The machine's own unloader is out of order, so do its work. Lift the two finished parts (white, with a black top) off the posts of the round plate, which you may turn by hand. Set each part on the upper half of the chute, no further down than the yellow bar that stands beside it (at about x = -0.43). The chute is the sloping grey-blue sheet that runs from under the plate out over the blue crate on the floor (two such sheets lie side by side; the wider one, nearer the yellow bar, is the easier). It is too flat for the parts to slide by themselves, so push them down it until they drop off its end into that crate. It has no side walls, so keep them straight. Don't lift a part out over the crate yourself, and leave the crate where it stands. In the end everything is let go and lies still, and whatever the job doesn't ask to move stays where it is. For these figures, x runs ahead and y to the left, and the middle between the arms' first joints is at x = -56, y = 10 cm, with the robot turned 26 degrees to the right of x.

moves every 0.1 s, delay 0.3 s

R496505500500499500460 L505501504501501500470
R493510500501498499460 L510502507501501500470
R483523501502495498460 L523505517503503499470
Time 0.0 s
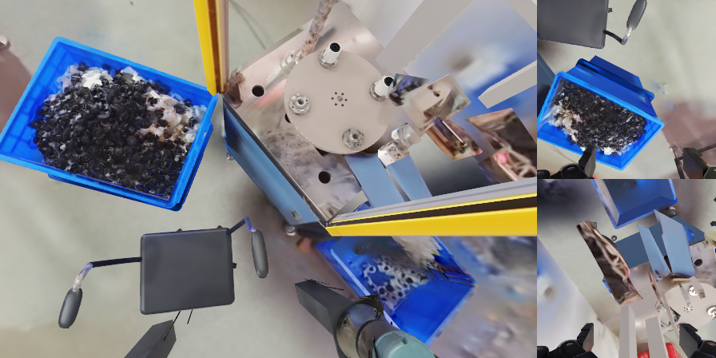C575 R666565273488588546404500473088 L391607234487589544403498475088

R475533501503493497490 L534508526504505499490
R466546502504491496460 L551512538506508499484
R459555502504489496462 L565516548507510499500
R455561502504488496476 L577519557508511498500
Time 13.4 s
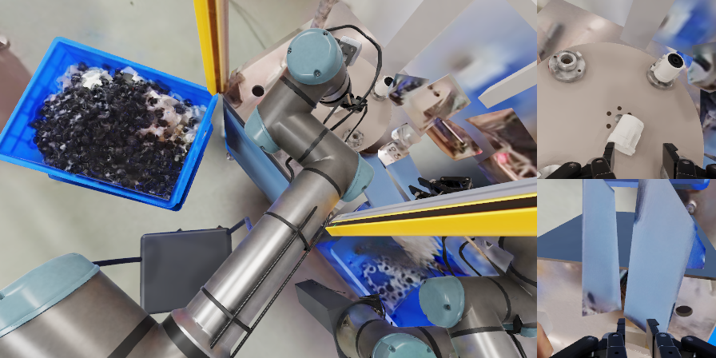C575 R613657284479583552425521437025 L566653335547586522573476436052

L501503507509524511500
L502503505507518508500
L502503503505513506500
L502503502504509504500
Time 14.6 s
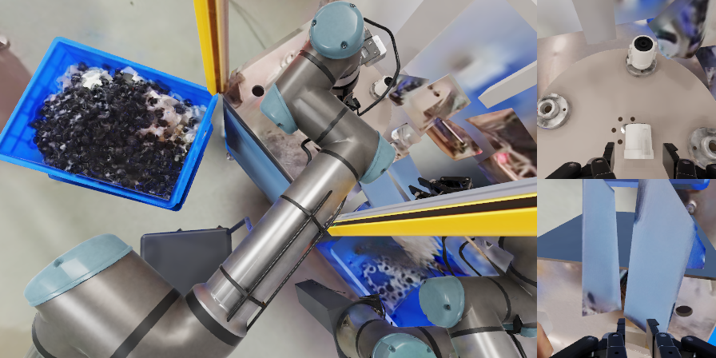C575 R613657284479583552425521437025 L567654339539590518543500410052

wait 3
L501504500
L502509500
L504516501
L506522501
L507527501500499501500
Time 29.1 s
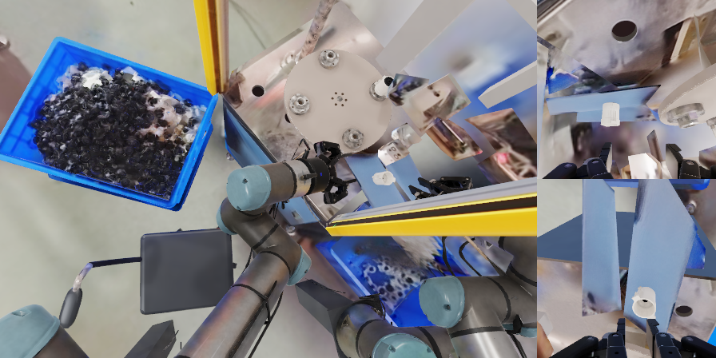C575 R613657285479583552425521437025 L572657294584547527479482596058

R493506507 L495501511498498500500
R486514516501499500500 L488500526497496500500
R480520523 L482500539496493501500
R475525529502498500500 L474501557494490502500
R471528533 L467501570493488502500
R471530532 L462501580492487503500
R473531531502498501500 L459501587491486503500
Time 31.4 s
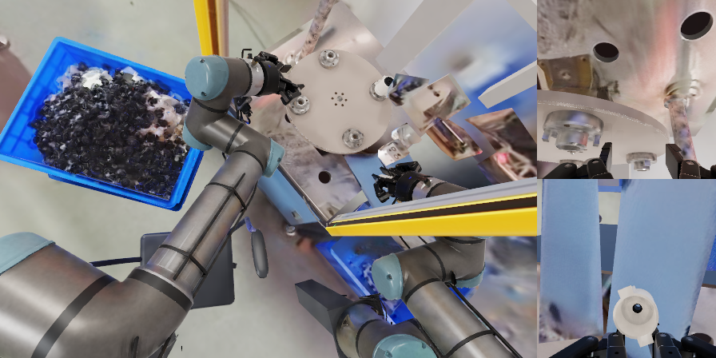C575 R603680296494590542427525436025 L540664355568560542447500585058

R526507470484497487500 L518501455500509500500
R527507469485494488500 L523500451500509500500
R527508469486490493500 L530499451500510500500
R527509469488487497500 L535499452500510500500
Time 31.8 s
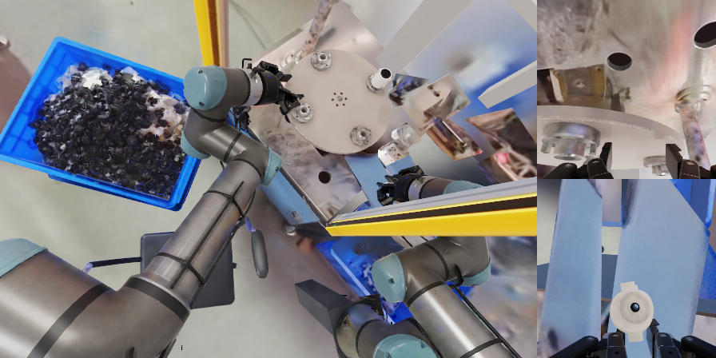C575 R609683289508596528429525434025 L541666347570560539451500587058

R527509468489488501500 L541499455500510500500
R527510467490491504500 L545499458500510500500
R527511467491494506500 L549500464500510500500
R526511467492497508500 L553500469500510500500
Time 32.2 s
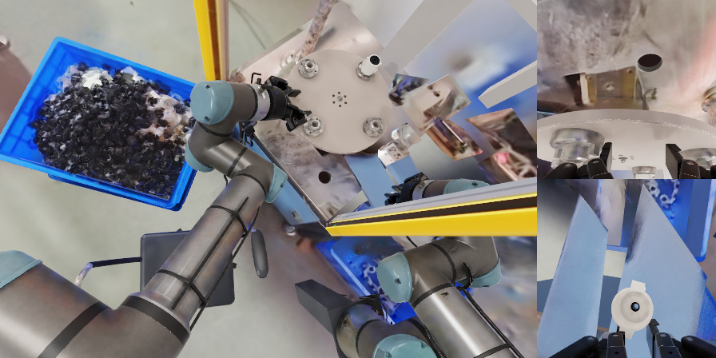C575 R615685282512598518436521426025 L548666336573560533458500591058

R526510467493499508500 L556500475500509500500
R526510467494500507500 L558501481500508500500
R526510467496500505500 L560503487500506500500
R527510466497500504500 L561503493499504500500
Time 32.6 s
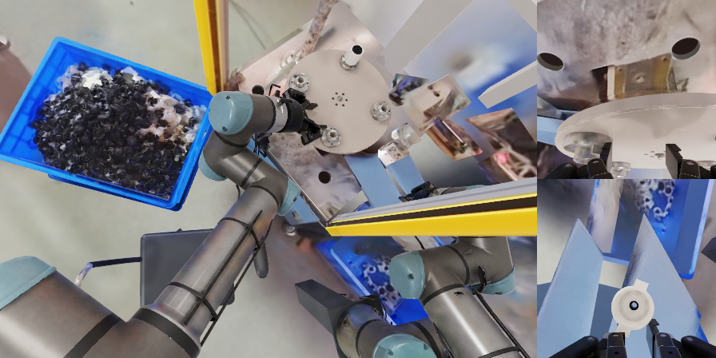C575 R622687274506599511439512422025 L560665328575560527466500594058

R527510466 L561503500
R528510465 L560504506
R528510466 L558503513
R528510466 L556503518
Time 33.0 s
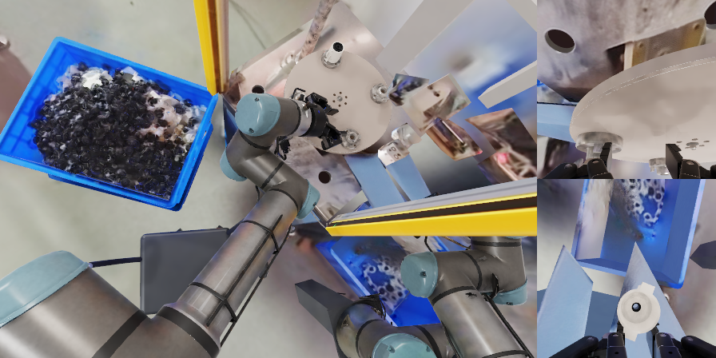C575 R628689266502600507438507421025 L573665326576560524470500595058

R524499471 L549503520
R519489476 L543504521
R511474486 L529500513
R503463494502500501500 L517496505
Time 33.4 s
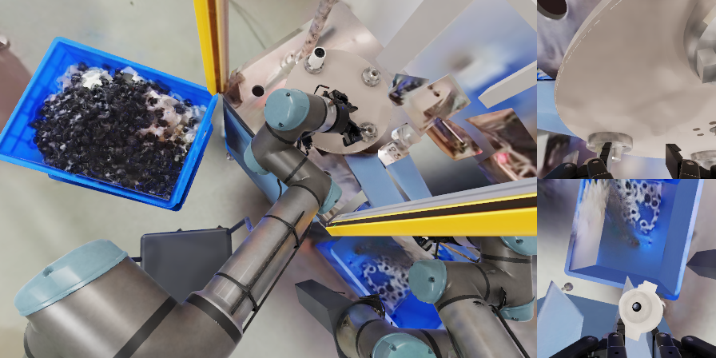C575 R635692258501600507438506421025 L586664330576560524470500595058

R489454513508502505500 L504485494
R476449529514504508500 L493476487
R464447543520506512500 L473470490501495498500
R455446553524507514500 L453465497503489496500
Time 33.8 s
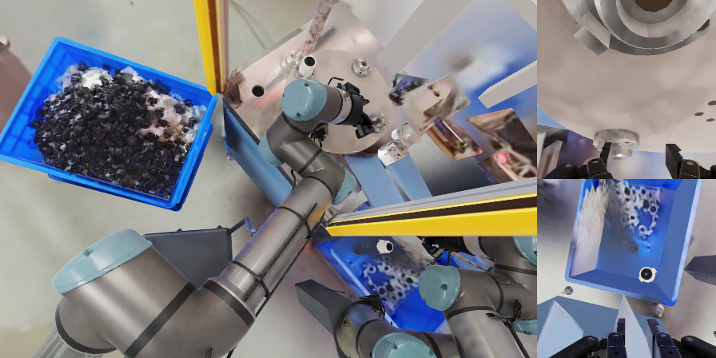C575 R637685255501600508438507422025 L592664334576560524470500595058

R451446559526507515500 L434472510505482493500
R449447561527507516500 L421480520506476491500
R453452556524507514500 L414487527506472489500
R457457550522506513500 L409492531507470488500
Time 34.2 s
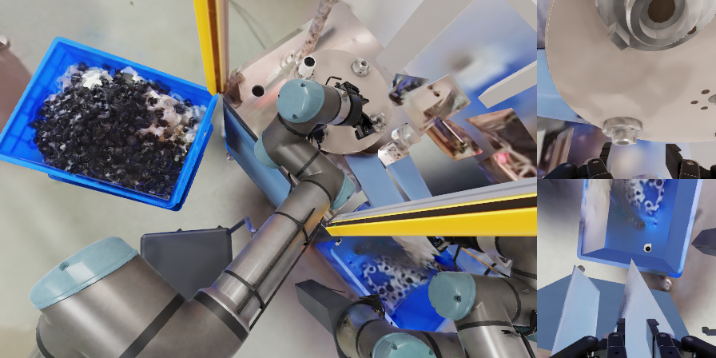C575 R629673266492597525433513427025 L585657331576559528466500594058

R466466538517505510500 L409494536507470489500
R474474529513503508500 L410496539506471489500
R482482520509502506500 L424498543505478491500
R487487514507502504500 L438499546504484494500
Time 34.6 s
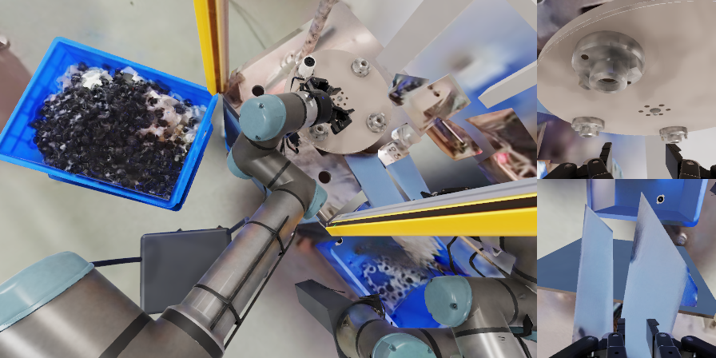C575 R618662279483588544428519434025 L564654338572550548445499583058

R492493509504501503500 L456500542502490496500
R495496505 L469504536501494498500
R497499503 L481504528500497499500
L488504520
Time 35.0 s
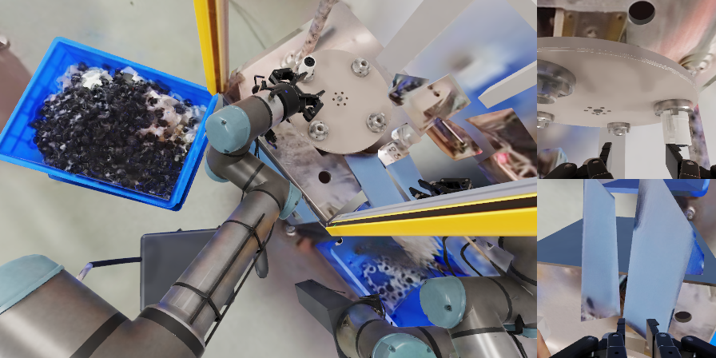C575 R613657284480584551425521437025 L546653348565543562431500572058

L493504513
L496504508
L498503504
L500503502
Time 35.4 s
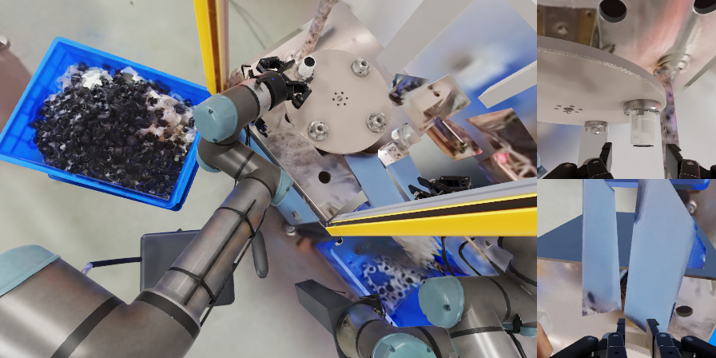C575 R613657285479583552425521437025 L541653355564543564429500570058

L501503501
L501502500
hold
hold
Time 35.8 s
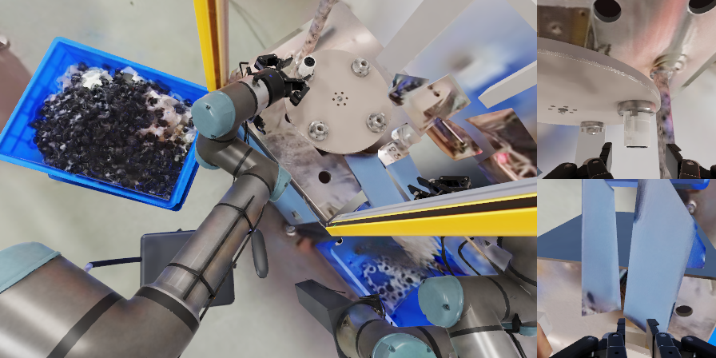C575 R613657285479583552425521437025 L541654356564543564429500570058

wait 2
L503501503
L506503506
L512507513
L517510518
L520512521
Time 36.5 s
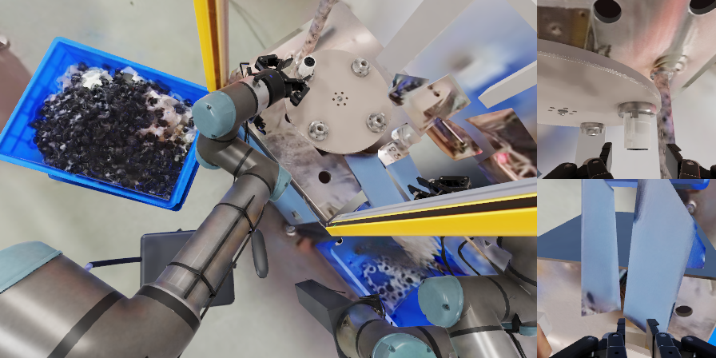C575 R613657285479583552425521437025 L541654356564543564429500571058

L522513522
L520512520
L517511517
L513509513
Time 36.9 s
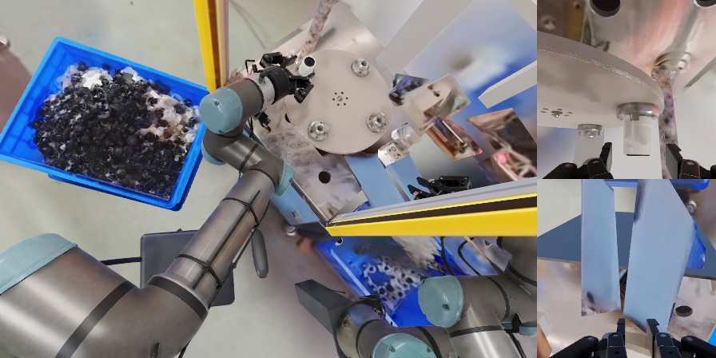C575 R613657285479583552425520437025 L545657360564543564429500571058

L509507510
L506504507
L503503505
L502501503
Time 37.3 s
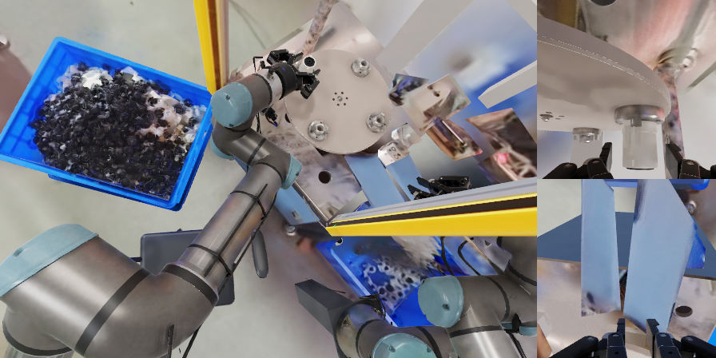C575 R613657285479583552425520437025 L549659364564543564429500571058

hold
hold
hold
L500500500500500500460
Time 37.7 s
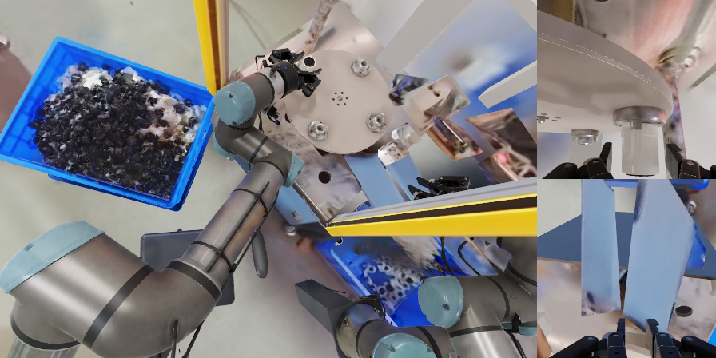C575 R613657285479583552425520437025 L550660365564543564429500571058

L500500500500500500460
L500500500500500500460
hold
L500500500500500500460
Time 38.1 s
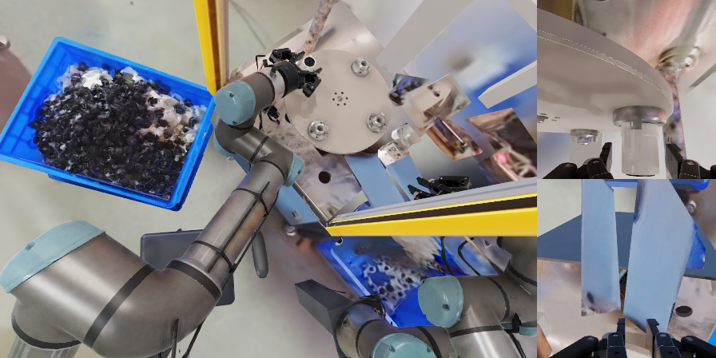C575 R613657285479583552425520437025 L550660365564543564429500571058

L500500500500500500463
L500500500500500500463
L500500500500500500463
hold
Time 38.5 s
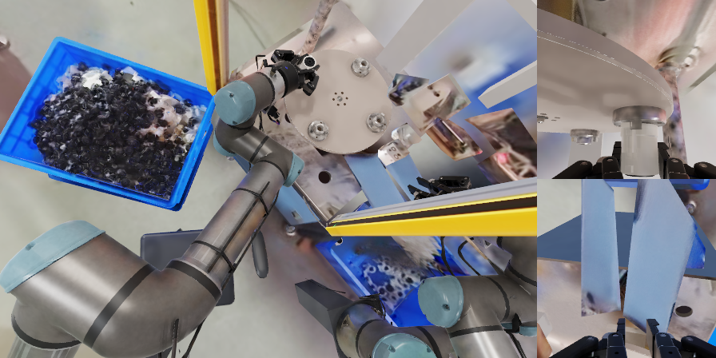C575 R613657285479583552425520437025 L550660365564543564429500571037

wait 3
L500495500
L500489500
L500481500
L500473500
L502468489501502500490
L504466478502505501490
L508473456503509502490
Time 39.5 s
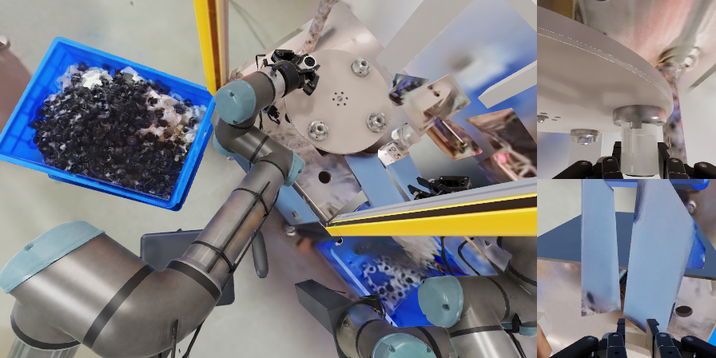C575 R613657285479583552425520437025 L550658365564543564429500571037

L512481437504513503490
L515487421505517504490
L516491411505519504490
L519494406505520504490
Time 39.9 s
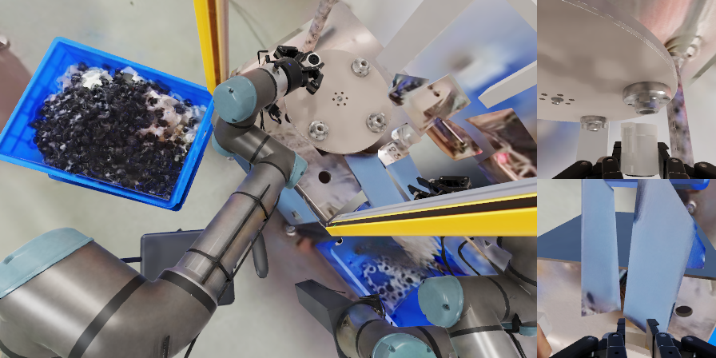C575 R613657285479583552425521437025 L552652359566543561432499574037

L520497403505521505490
L524501403505521505490
L527505404505522505490
L530510407505522505490
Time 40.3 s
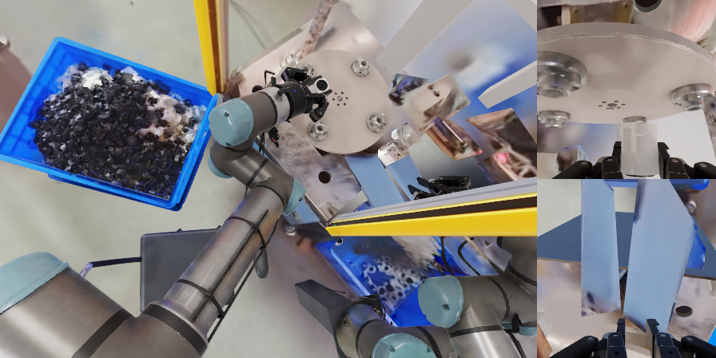C575 R613657285479583552425521437025 L556650338573544552445493583037

L533514410506522505490
L531515420505520504490
L529514429505517504490
L523511445504514503490
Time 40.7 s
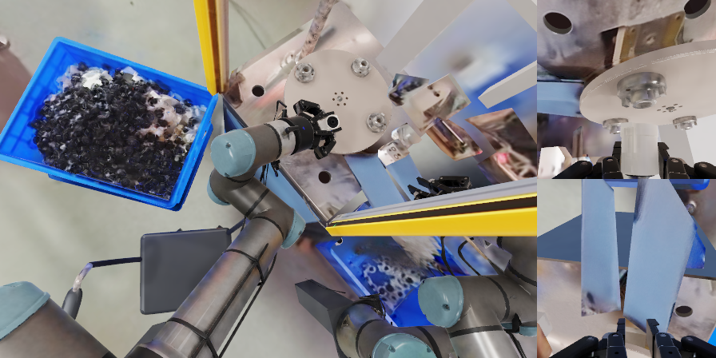C575 R613657285479583552425521437025 L563653315580545540461488591037

L518508457503511502490
L513505470502508501490
L509502479501505501490
L506500487501503500490
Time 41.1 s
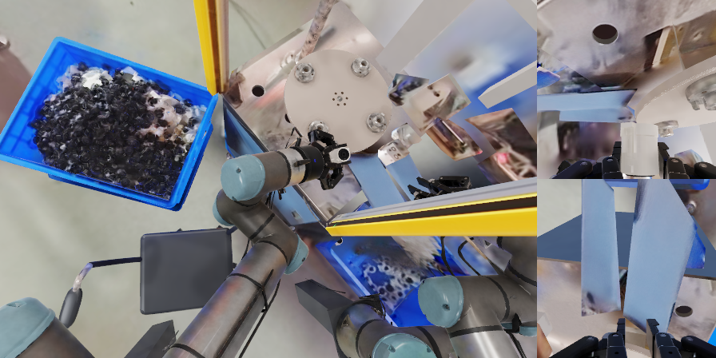C575 R613657285479583552425521437025 L570657299583547530475483595037

L503499492
L502498495
L501497497
L500497498
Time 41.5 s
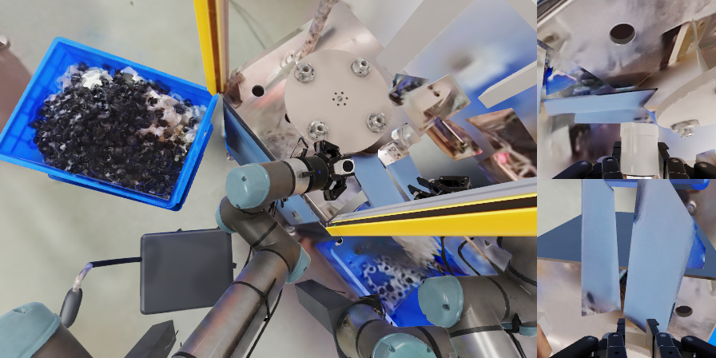C575 R613657285479583552425521437025 L572658295584547527479483596037

L500497499
L500497499
L500498500
L500498500
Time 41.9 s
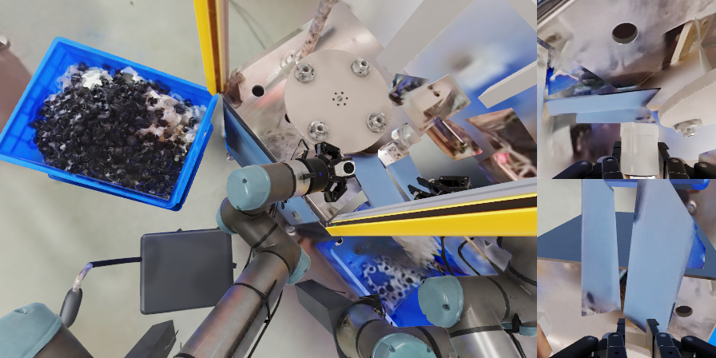C575 R613657285479583552425521437025 L572658294584547527479482596037

hold
hold
hold
hold
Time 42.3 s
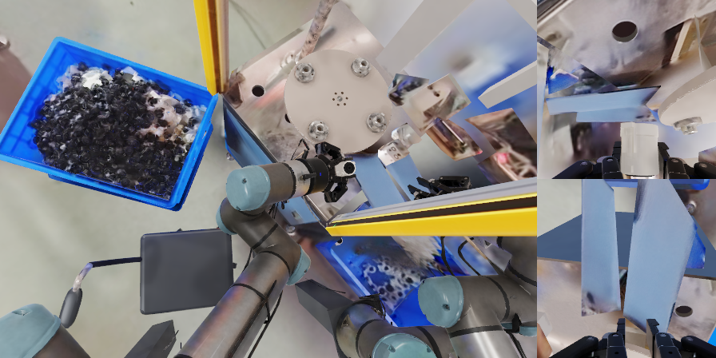C575 R613657285479583552425521437025 L572657294584547527479482596037

hold
L504504501
L509506501
L519512502
L528518503
L536522503
L540525503
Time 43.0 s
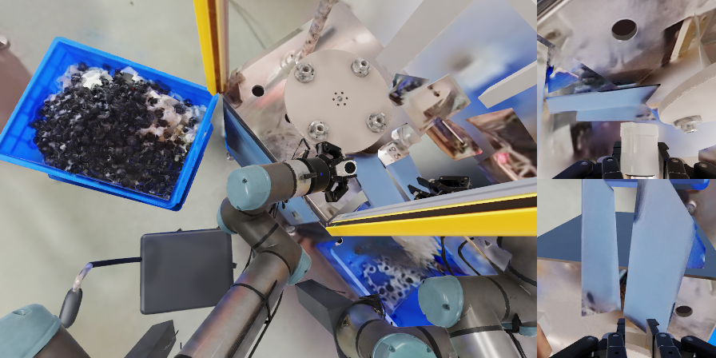C575 R613657285479583552425521437025 L573657294584547527479482596037

L541525503
L540525503
L537523503
L534522503
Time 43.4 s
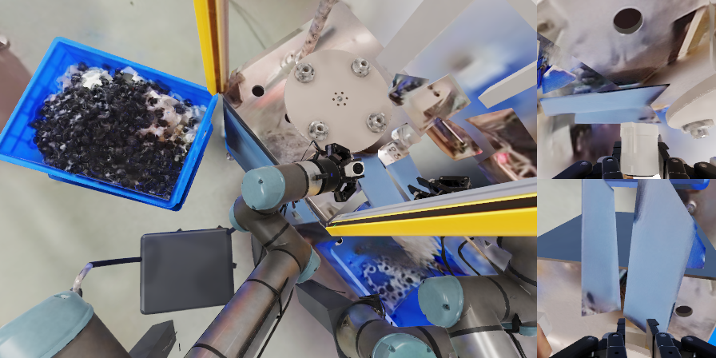C575 R613657285479583552425521437025 L582662295584547527479482596037

L531520503
L529520503
L527519502
L526518501
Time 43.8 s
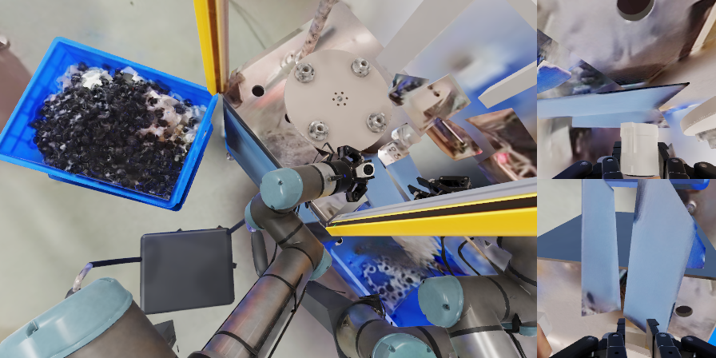C575 R613657285479583552425521437025 L591667296584547527479482596037

L525518499
L524517498
L523517497
L522516496
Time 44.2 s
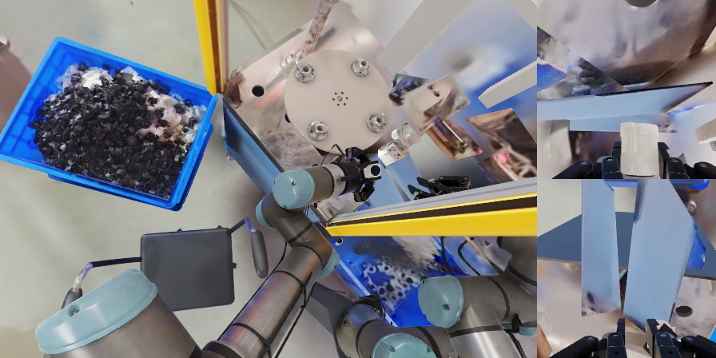C575 R613657285479583552425521437025 L597671296584547527479482596037

L521516495
L521515495
L520515495
L518514495
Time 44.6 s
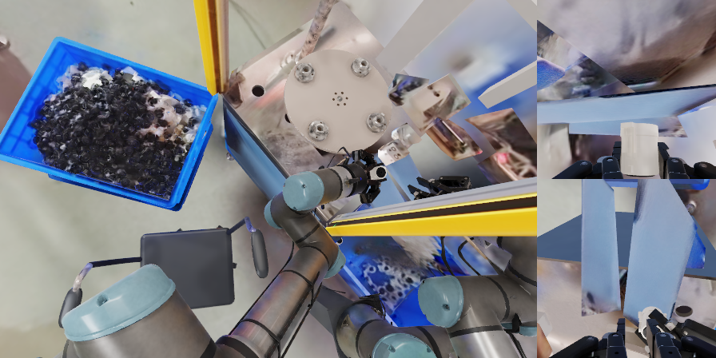C575 R613657285479583552425521437025 L603674295584547527479482596037

L515512495
L512511496
L509508497
L506507498
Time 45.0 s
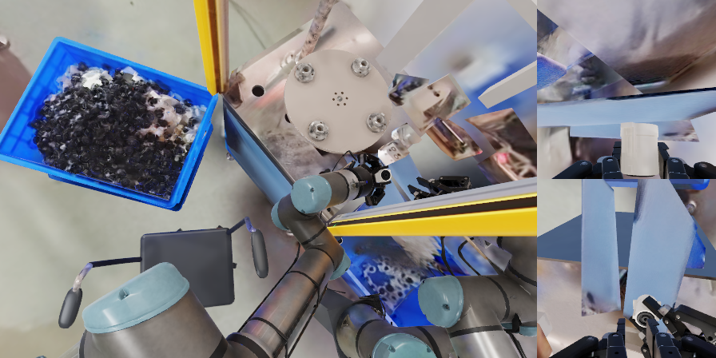C575 R613657285479583552425521437025 L607676294584547527479482596037

L503505499
L502504500
L501504500
L500504500
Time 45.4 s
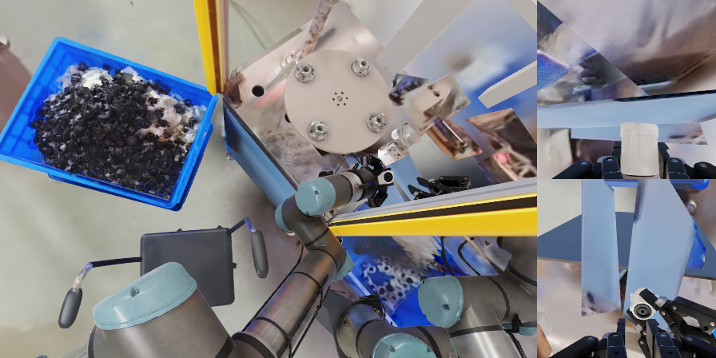C575 R613657285479583552425521437025 L609677294584547527479482596037

L500504500
L500503500
hold
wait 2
L500499500500500500521
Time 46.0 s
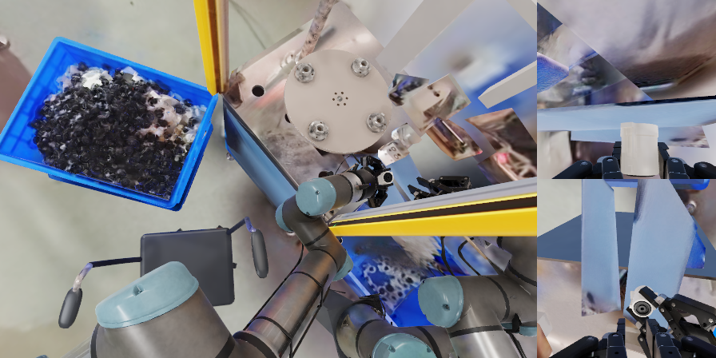C575 R613657285479583552425521437025 L609679294584547527479482596037

L500499500500500500521
L500499500500500500521
L500499500500500500521
L500499500500500500516
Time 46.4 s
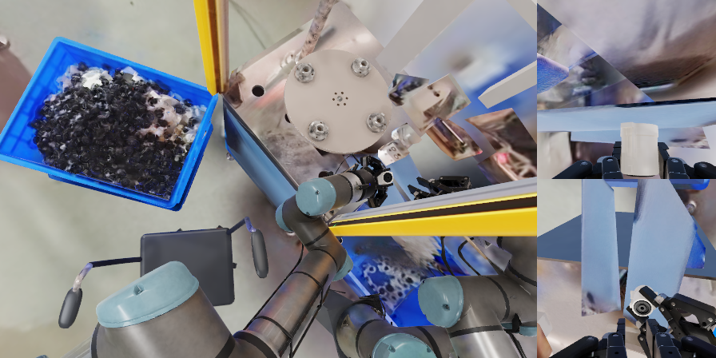C575 R613657285479583552425521437025 L609679294584547527479482596037

hold
hold
hold
hold
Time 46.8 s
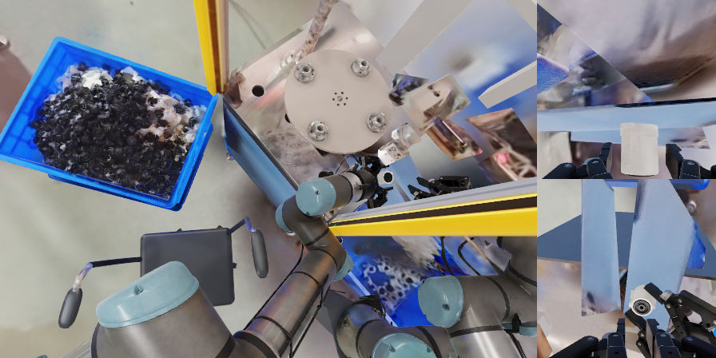C575 R613657285479583552425521437025 L609679294584547527479482596058

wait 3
L496496499
L493493498
L488491497
L484488496
L482487499
L480487501
L479488507
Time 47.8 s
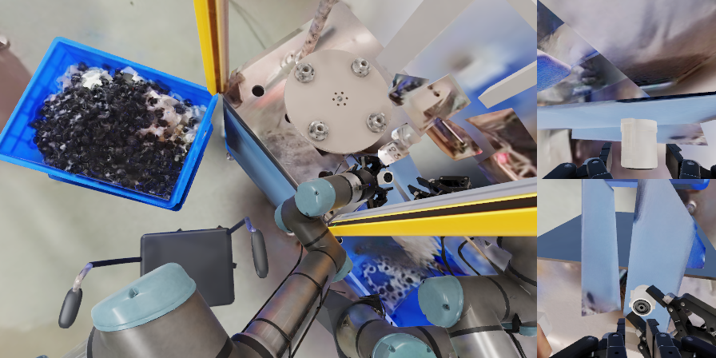C575 R613657285479583552425521437025 L608677293584547527479482596058

L478490511
L476489512
L474489511
L471487507
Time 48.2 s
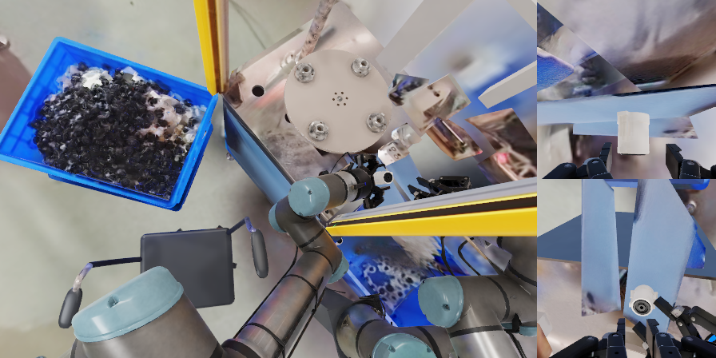C575 R613657285479583552425521437025 L603673294584547527479482596058

L469486503
L467485500
L466485498
L462481497
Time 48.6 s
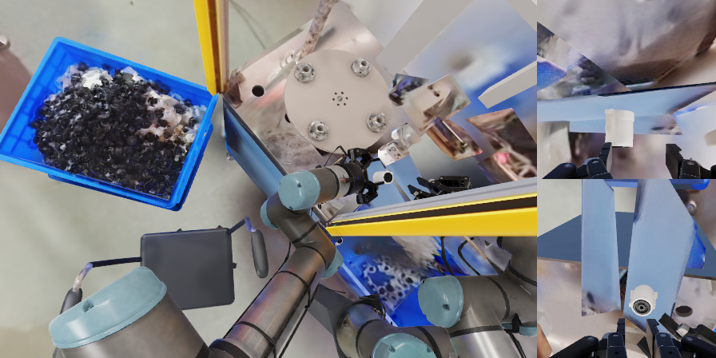C575 R613657285479583552425521437025 L597670296584547527479482596058

L457478496
L453475495
L450473495
L456477496
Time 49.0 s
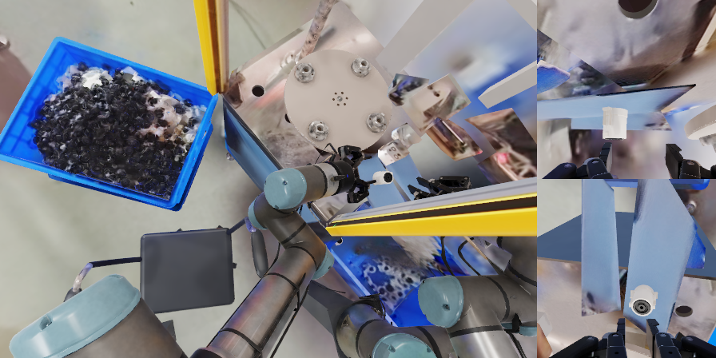C575 R613657285479583552425521437025 L588666296584547527479482596058

L462480496
L472486497
L480491498
L487495499
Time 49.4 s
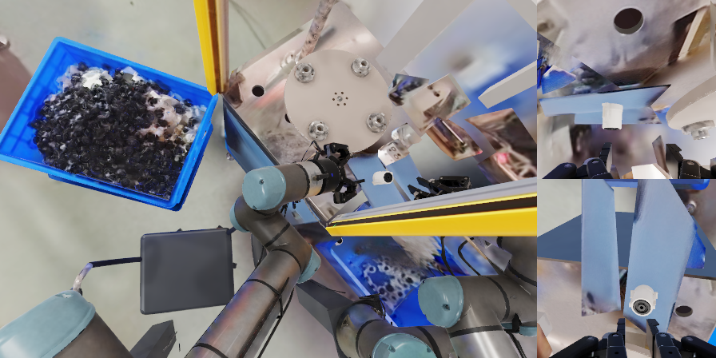C575 R613657285479583552425521437025 L577660294584547527479482596058

L492498499
L495499500
L497500500
hold
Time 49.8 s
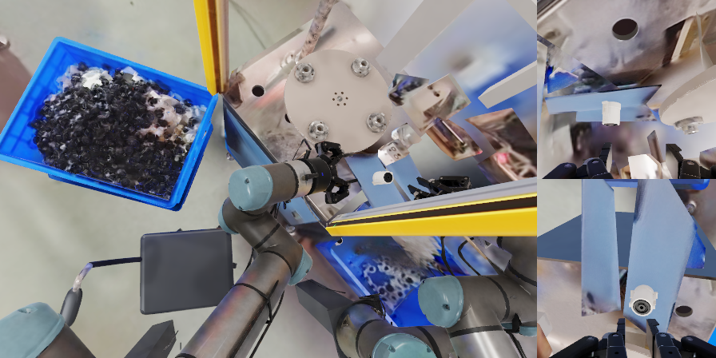C575 R613657285479583552425521437025 L573657294584547527479482596058

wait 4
R497503504
R494506508
R487514517501500501500
R481521524
R476526530502500501500
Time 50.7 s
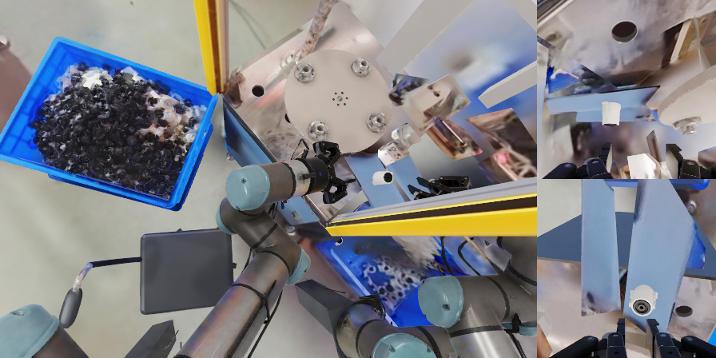C575 R612657285479583552425521437025 L572657294584547527479482596058

R473530534502499501500
R474532533
R476532531502499501500
R480531525
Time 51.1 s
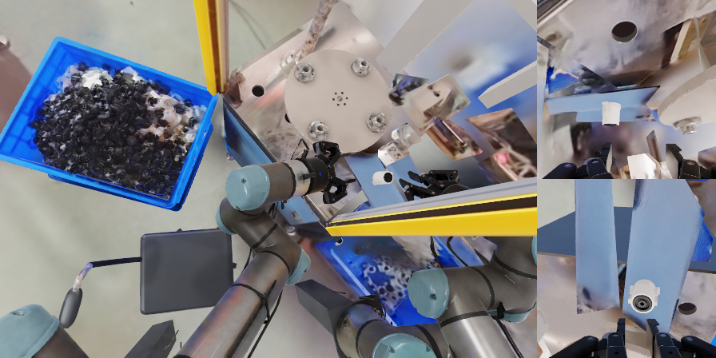C575 R608662291479582553425521437025 L572657294584547527479482596058

R483530521
R487529516
R489529513499500500500
R495525506497501497500
